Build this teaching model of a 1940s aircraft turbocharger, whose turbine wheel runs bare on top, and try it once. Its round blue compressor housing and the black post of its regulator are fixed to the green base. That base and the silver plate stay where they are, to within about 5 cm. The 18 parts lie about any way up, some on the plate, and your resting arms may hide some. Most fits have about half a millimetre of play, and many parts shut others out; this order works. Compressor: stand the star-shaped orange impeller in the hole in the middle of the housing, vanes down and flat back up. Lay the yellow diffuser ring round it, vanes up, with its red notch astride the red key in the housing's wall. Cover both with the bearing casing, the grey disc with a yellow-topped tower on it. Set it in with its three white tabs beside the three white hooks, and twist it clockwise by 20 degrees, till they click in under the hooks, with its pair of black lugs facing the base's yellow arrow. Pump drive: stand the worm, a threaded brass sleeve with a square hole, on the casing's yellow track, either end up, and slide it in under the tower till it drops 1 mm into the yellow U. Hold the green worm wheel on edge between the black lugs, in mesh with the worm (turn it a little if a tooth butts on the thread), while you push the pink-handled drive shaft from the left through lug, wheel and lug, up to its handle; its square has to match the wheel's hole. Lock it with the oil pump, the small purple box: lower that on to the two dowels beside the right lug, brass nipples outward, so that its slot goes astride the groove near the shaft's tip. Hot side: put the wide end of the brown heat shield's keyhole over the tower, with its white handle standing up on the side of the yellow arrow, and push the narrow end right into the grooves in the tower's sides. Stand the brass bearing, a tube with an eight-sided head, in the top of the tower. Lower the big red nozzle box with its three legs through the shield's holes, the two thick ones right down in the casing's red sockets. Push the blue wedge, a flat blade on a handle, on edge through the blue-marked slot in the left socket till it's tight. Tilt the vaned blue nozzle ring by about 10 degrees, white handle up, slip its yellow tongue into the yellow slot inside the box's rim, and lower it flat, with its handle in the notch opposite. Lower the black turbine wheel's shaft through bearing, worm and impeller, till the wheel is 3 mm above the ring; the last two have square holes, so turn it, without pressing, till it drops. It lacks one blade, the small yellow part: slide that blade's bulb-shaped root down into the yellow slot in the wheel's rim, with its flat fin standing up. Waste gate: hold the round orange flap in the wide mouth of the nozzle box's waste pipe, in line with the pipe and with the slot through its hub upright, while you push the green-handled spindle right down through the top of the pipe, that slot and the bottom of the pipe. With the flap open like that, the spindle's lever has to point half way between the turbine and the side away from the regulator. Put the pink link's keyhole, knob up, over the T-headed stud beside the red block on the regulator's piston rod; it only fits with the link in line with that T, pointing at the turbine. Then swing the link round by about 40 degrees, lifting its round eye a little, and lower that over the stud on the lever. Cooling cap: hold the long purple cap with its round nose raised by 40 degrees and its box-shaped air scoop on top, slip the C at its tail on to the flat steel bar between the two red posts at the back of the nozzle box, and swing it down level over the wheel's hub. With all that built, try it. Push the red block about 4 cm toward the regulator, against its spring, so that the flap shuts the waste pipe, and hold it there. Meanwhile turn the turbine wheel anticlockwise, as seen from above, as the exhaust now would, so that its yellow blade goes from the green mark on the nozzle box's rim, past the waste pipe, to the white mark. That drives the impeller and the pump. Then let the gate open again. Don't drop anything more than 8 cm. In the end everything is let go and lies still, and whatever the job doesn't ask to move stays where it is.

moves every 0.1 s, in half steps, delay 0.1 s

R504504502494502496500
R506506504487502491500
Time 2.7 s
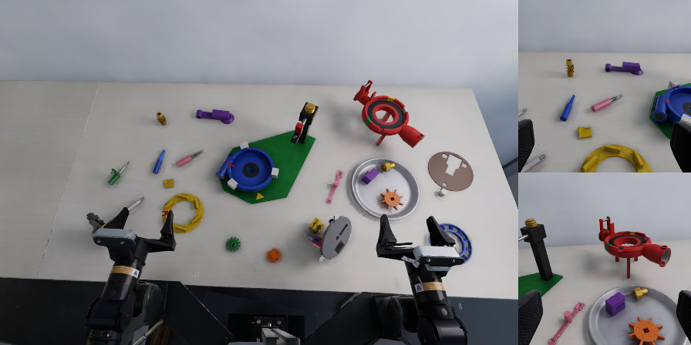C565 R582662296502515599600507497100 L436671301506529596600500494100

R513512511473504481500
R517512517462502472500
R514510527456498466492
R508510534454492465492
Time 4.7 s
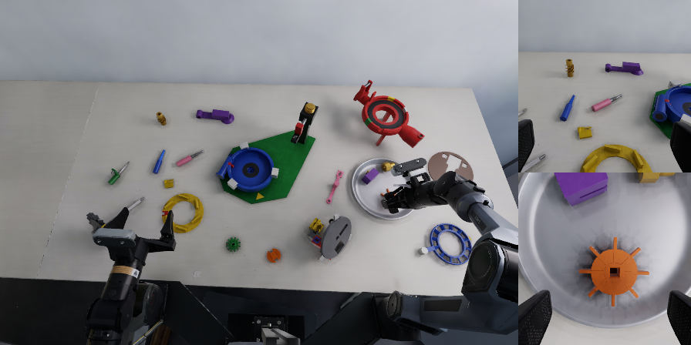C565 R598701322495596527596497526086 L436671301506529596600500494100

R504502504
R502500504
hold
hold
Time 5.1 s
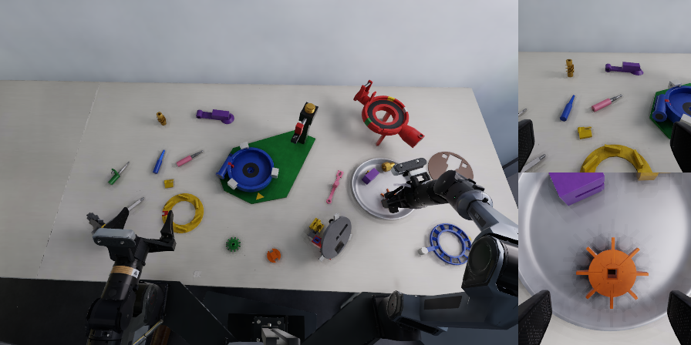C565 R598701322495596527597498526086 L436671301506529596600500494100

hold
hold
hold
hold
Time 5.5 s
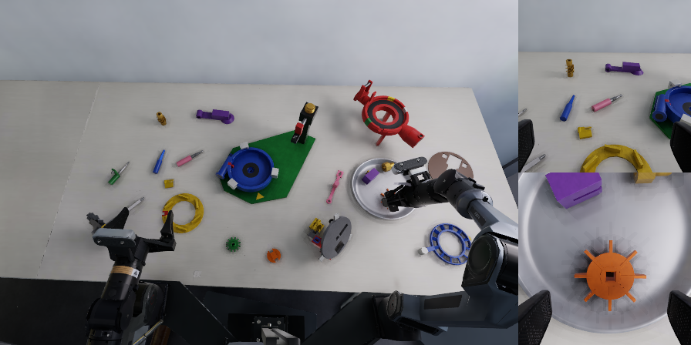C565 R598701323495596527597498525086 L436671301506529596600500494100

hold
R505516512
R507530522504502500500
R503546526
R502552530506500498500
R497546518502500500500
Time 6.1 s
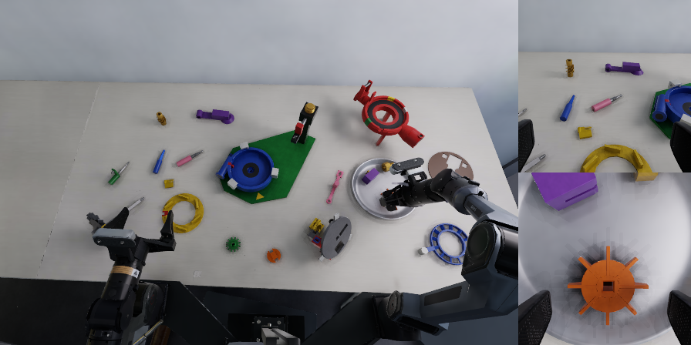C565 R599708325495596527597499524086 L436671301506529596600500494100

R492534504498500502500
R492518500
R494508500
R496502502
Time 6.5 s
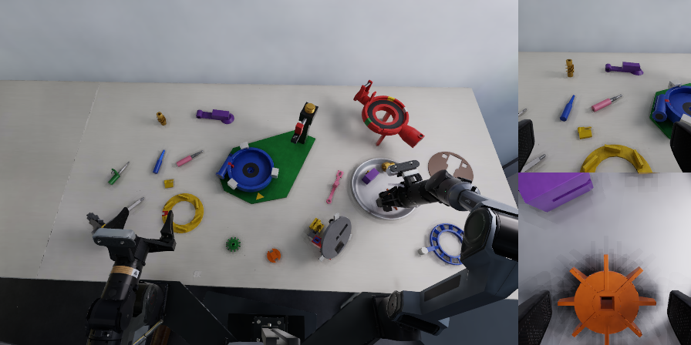C565 R598712325493597525597501523086 L436671301506529596600500494100

R496500502
R496500502
R496502502
hold
hold
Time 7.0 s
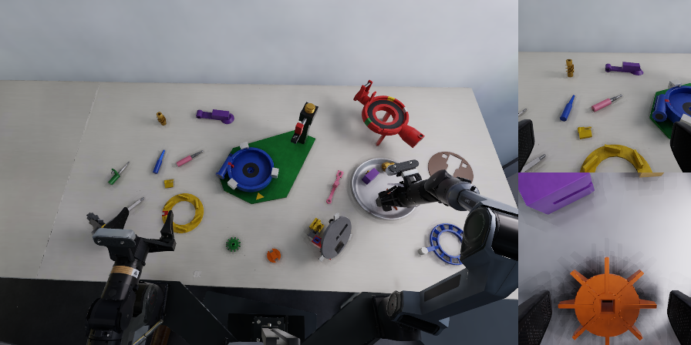C565 R598712326494596526597500523086 L436671301506529596600500494100

R498502496
R498502496
hold
hold
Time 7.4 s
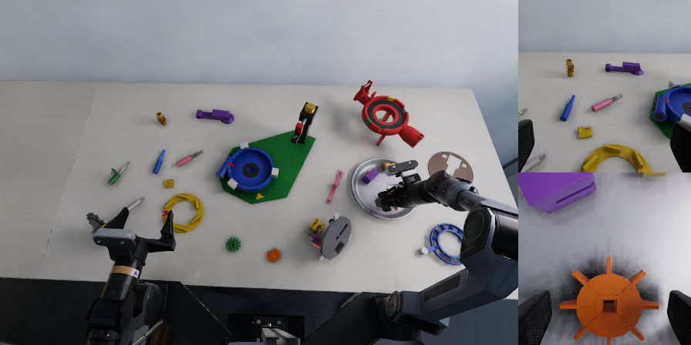C565 R598712326494596526597500524086 L436671301506529596600500494100

hold
hold
R500500500500500500471
R500500500500500500471
R500500500500500500485
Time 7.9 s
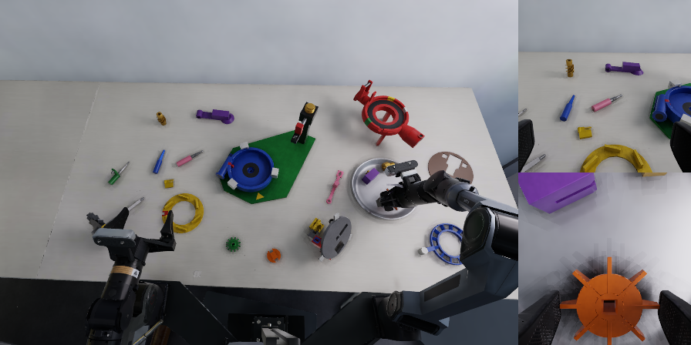C565 R598712326494596526597500524068 L436671301506529596600500494100

R500498500500500500489
R500498500500500500489
R500500500500500500489
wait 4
L512496501496506498500
L522492503492510498500
L545480510484520495500
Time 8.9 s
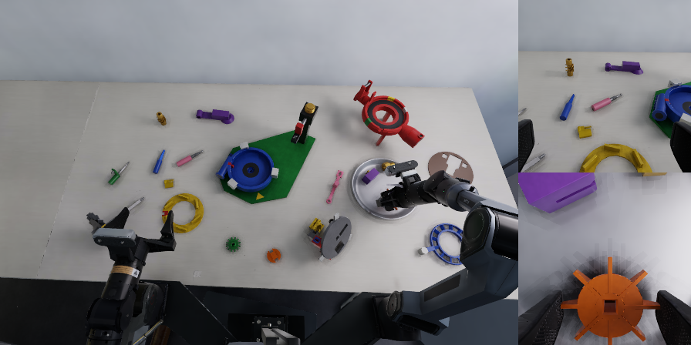C565 R598712326494596526597500524068 L437672301507531595600500492100

L563468514477528489500
L575460524475528483500
L580456532473526479500
L586458539473528479500
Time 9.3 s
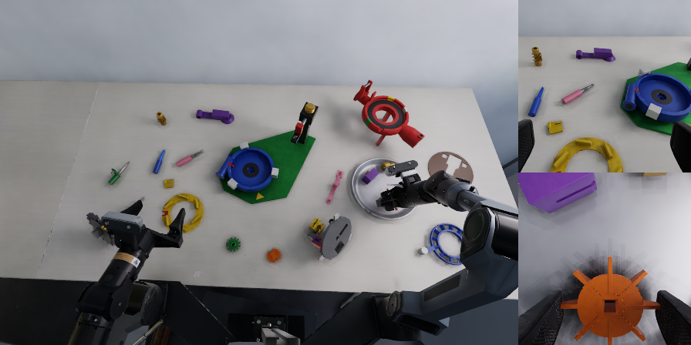C565 R598712326494596526597500524068 L448667303524544586597492477100

L593458545475530481500
L591464551477528481500
L585466553479524481500
L567478544483516483500
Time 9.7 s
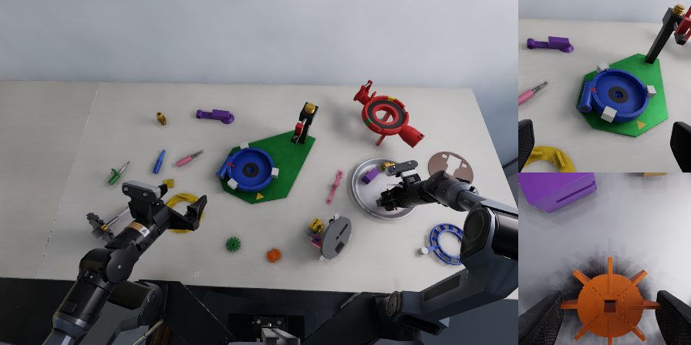C565 R598712326494596526597500524068 L462661311542553574591478464100

L546486533485510487500
R498490496498500500490 L525494519492504492500
R495482490494500502490 L514498507496502496500
R496454498500500502490 L506498504
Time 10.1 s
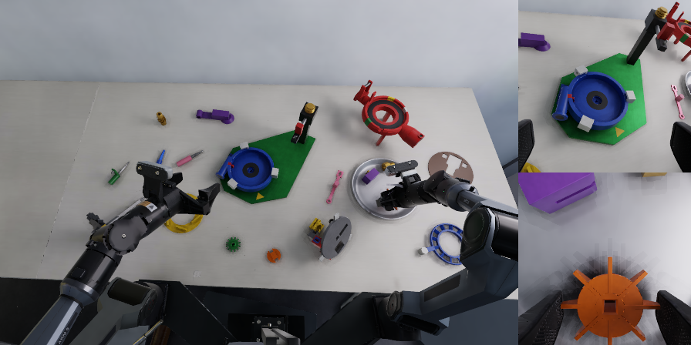C565 R598712325494596526597500523068 L467660315546555570589472463100

R501428510504498500490 L506496504
R513392545522498493490 L504496504
R520368569537498488490 L504496504
R520348577545498483490 L502496504
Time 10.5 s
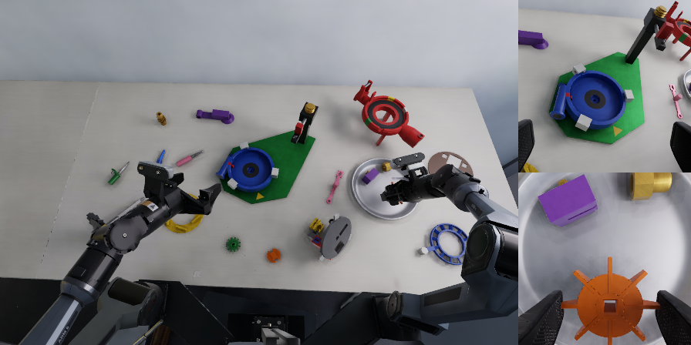C565 R599698330496594534597496524068 L467660315547555569588471463100

R520338577549498483490
R516330565549498483490
R511326553549498485490
R500330542545498487490
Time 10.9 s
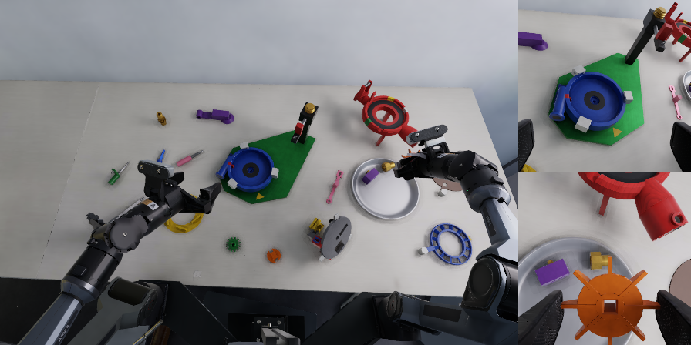C565 R601671342504580560596480521068 L468660315547555569588471463100

R492334535542498492490
R458366544530496500490
R431396556518492507490
R396434570505486514490
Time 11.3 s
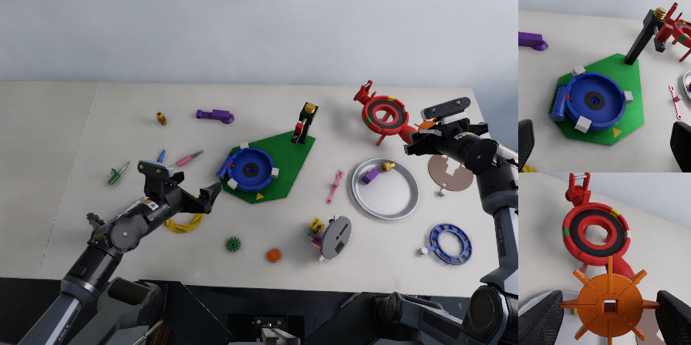C565 R596648350503566575595474519068 L468660315547555569588471463100

R374462577495484518490
R358482576489482519490
R352488568489482517490
R347490557491484513490
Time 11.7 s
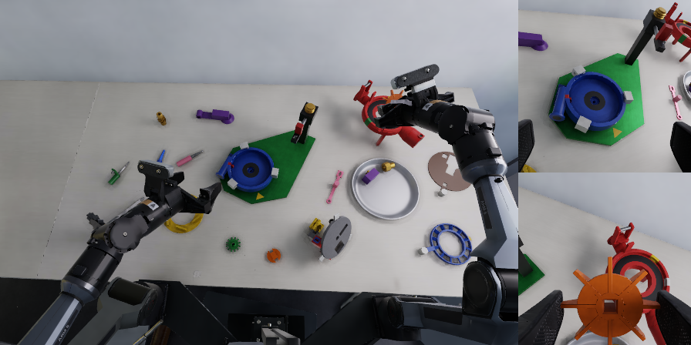C565 R573643363488569572594485530068 L468660315547555569588471463100

R344492549491484513490
R342494537491486511490
R341498527491486511490
R338502513491488511490
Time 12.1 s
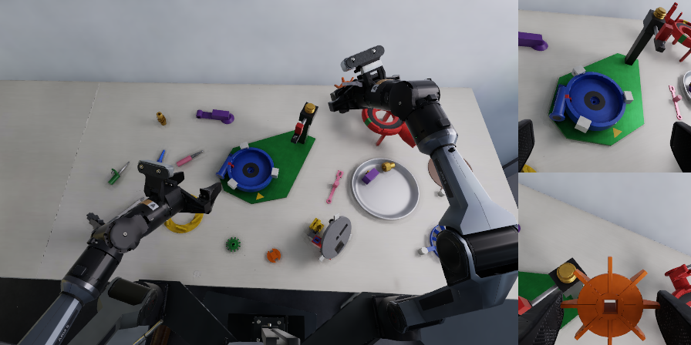C565 R545643370476571566591493540068 L468660315547555569588471463100

R338504503490488509490
R339508491490488509490
R341508481490490509490
R344512469490490507490
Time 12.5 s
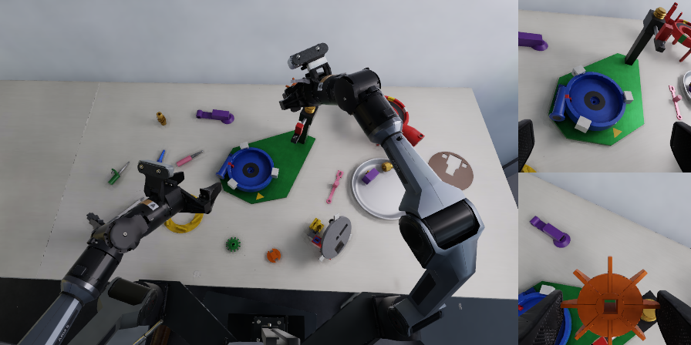C565 R519645369468573561588500547068 L468660315547555569588471463100

R346514461490492507490
R369534457488492501490
R389554458486492497490
R434596464481494487490
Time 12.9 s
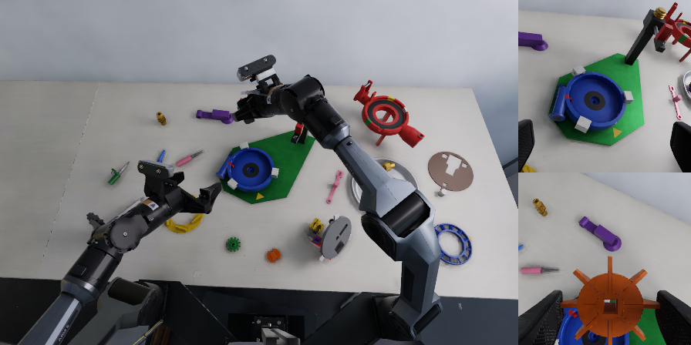C565 R491651361461576552584506554068 L468660315547555569588471463100

R468626472477496479490
R500650472472500474490
R518664469470502470490
R528666460468502468490
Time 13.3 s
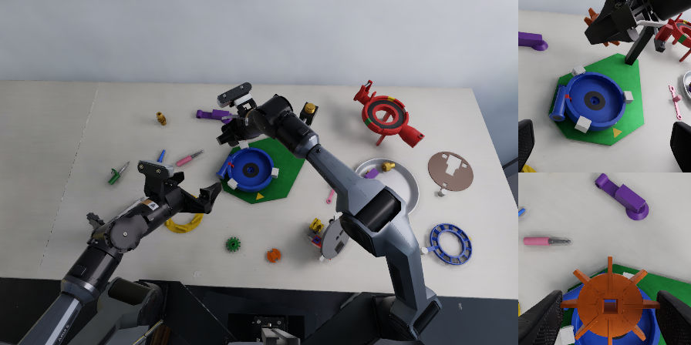C565 R487675356470587539584504555068 L468660315547555569588471463100

R529660454468500470490
R522602469479500479490
R515548485491500488490
R508508496
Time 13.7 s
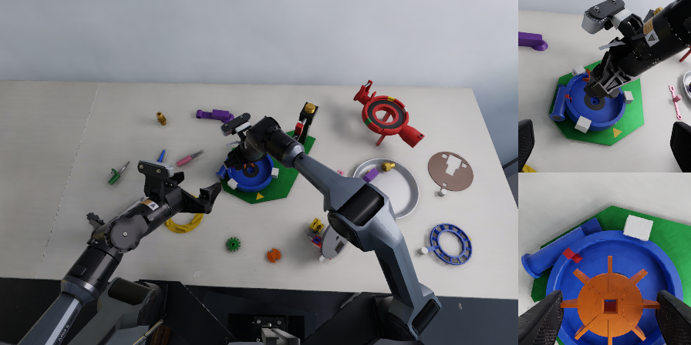C565 R490696350482595526584501555068 L468660315547555569588471463100

R504494500
R504492502
R502490504
R502492504
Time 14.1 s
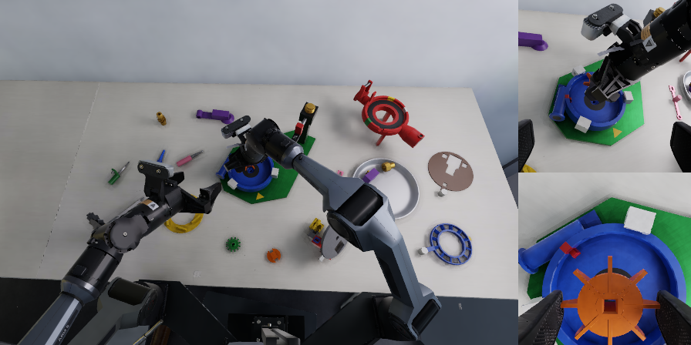C565 R491696350483595526584501555068 L468660315547555569588471463100

R502494502
R500496502
hold
hold
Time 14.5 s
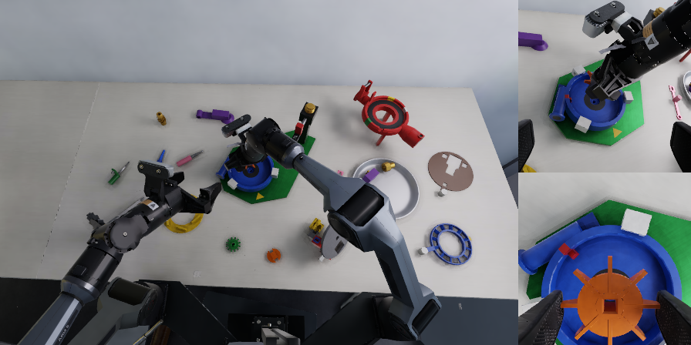C565 R491695350483595527584500554068 L468660315547555569588471463100

hold
R504530494496500496490
R505560488492500494490
R507564486492500492490
R507560488492500492490
R504538492
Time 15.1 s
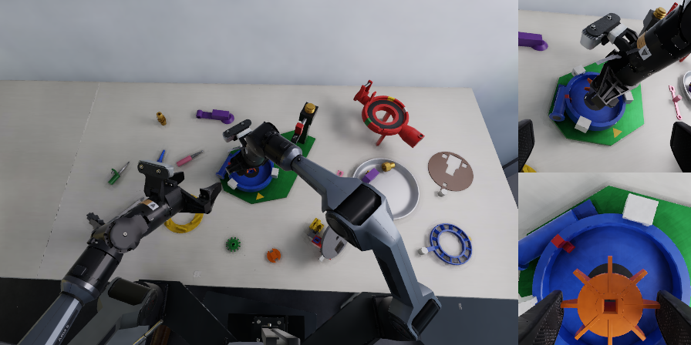C565 R492702348486596523584499554068 L468660315547555569588471463100

R500520498
R500512500
R500512500
R500512500
R500512500
R500510500
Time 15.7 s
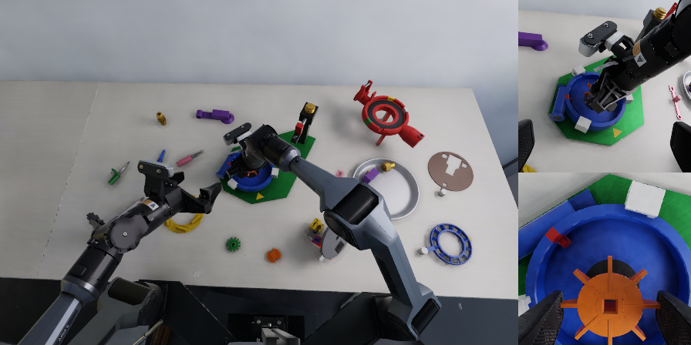C565 R492703348486597522584499554068 L468660315547555569588471463100

R500508498
R500504498
hold
hold
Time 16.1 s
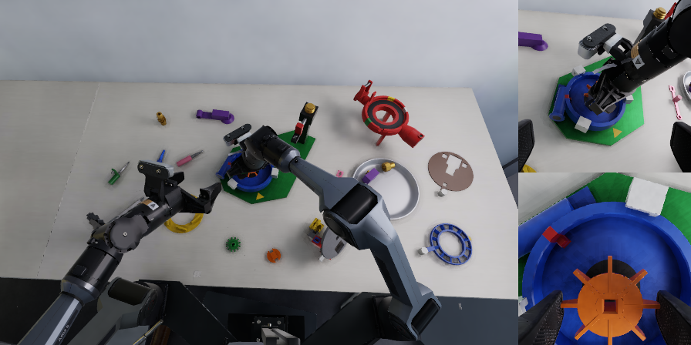C565 R492704348487597522584499554068 L468660315547555569588471463100

hold
R498506506502502504490
R499512514502502506490
R503512510
R504506502498502502490
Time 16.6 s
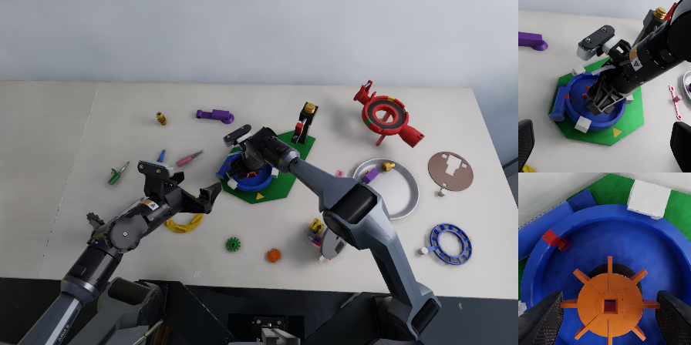C565 R492706348485596524584500554068 L468660315547555569588471463100

R506502500
R506498502
R506498504
R506498502
R506498502
R506498502
R504498502
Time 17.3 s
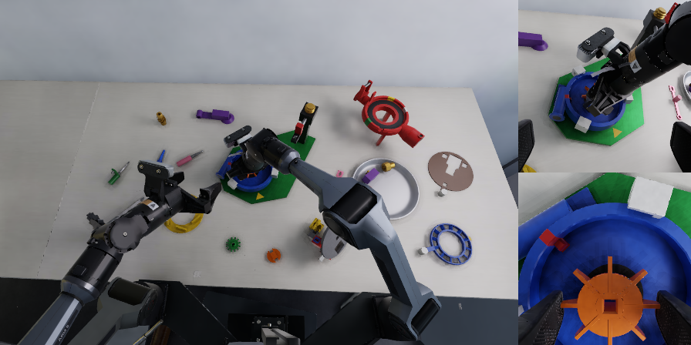C565 R492706348485596523584500554068 L468660315547555569588471463100

R504498502
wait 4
R498502496
R496506496500498498490
R496508498
R494508498
R494512498
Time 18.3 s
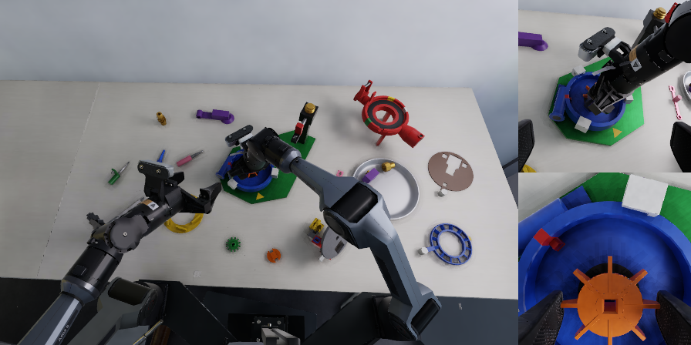C565 R493707348485596522584500553068 L468660315547555569588471463100

R492512500502498502490
R494512500
R494514500502500500490
R496512500
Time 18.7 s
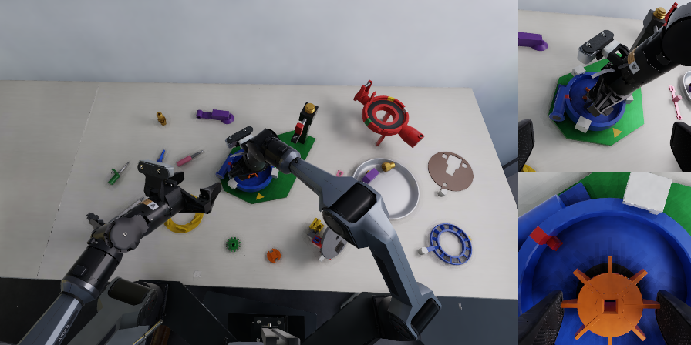C565 R493708348485596522584500554068 L468660315547555569588471463100

R496508498
R496510500
R496510500
R496508500
R498508500
R498506500
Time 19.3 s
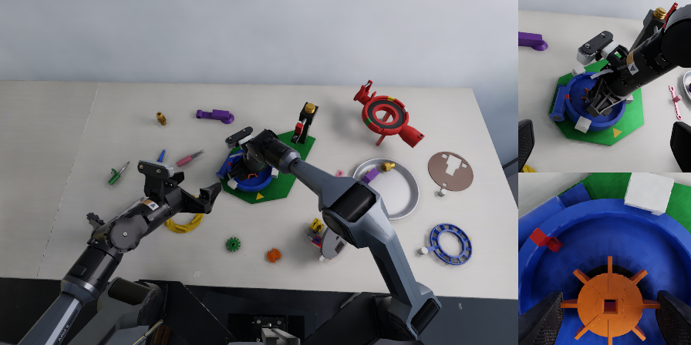C565 R492709349485596522584500553068 L468660315547555569588471463100

hold
hold
hold
R500500500500500500514
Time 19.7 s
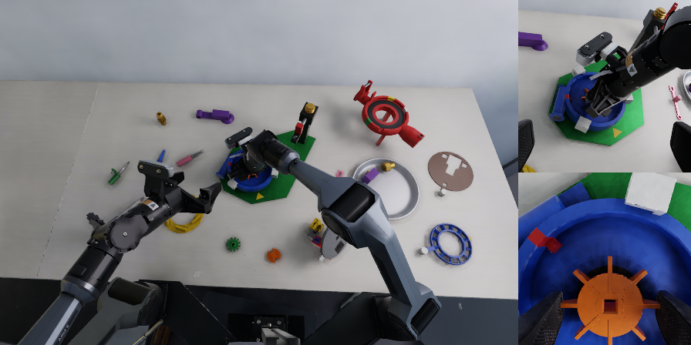C565 R492709349486596523584500554068 L468660315547555569588471463100

R500500500500500500512
R500500498500500500507
R498496500
R498494500
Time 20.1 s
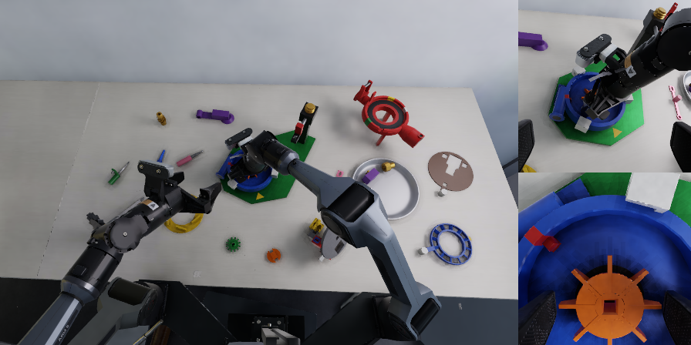C565 R492710348486596522584500554079 L468660315547555569588471463100

R498494500
R500496500
R500496502
R502490498
R504484496498498500500
R509470489
R513460483496500498500
R511456485
R507458490498500500500
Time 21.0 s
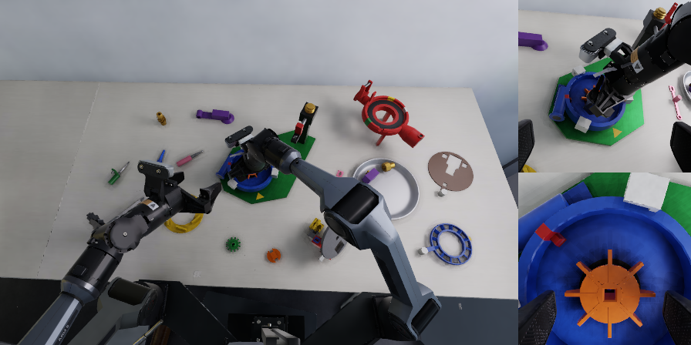C565 R493705347486596522584500554079 L468660315547555569588471463100

R506474494
R502482496
R502492496
R502496496
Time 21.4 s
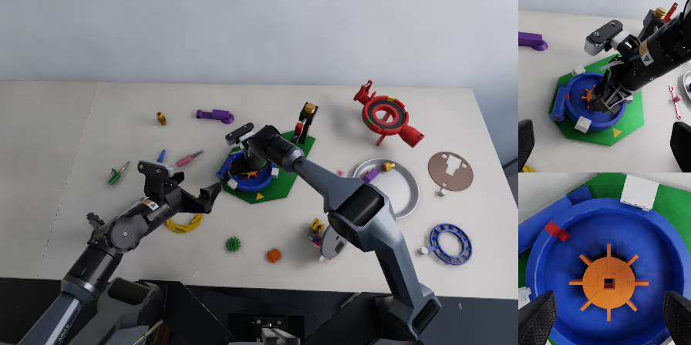C565 R494702347486596523584500554079 L468660315547555569588471463100

R502496496
R502496496
R502496496
hold
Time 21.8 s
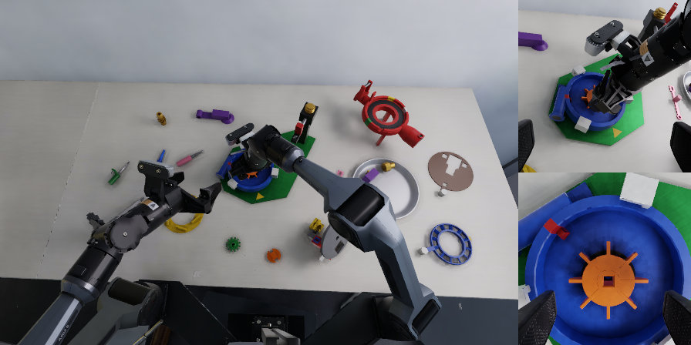C565 R494701347486597522584500554079 L468660315547555569588471463100

hold
hold
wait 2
R493488488500484508500 L488526499488494503492
R485472477499470516500 L474550499476486503492
